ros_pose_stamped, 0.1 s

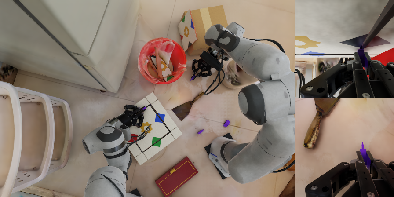R 440 -369 32, -27 66 -71, 93 37 0, 10. L 415 -15 118, 9 -84 -54, 100 10 0, 10. Camera 373 42 1100, 8 -11 -99, -49 -87 5
right_pose: {position: {x: 0.4403, y: -0.3689, z: 0.0324}, orientation: {x: -0.517, y: -0.766, z: -0.214, w: 0.318}}
right_gripper: {position: 0.0103}
left_pose: {position: {x: 0.4148, y: -0.0154, z: 0.1185}, orientation: {x: 0.589, y: 0.649, z: -0.322, w: 0.357}}
left_gripper: {position: 0.0105}

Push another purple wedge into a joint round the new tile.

right_pose: {position: {x: 0.4405, y: -0.3690, z: 0.0325}, orientation: {x: -0.517, y: -0.766, z: -0.214, w: 0.318}}
right_gripper: {position: 0.0000}
left_pose: {position: {x: 0.4157, y: -0.0152, z: 0.1157}, orientation: {x: 0.588, y: 0.651, z: -0.320, w: 0.358}}
left_gripper: {position: 0.0000}
